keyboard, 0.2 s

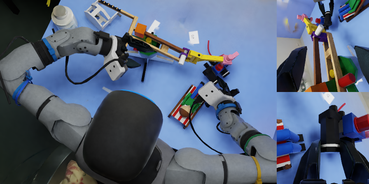R 239 946 245, -11 53 84, 66 -60 46, 24. L 13 802 274, 86 50 -10, -50 80 -32, 64. Camera 1008, 0 98 22, 100 0 0

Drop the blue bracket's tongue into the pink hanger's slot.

R> d1 f2 w1 x24
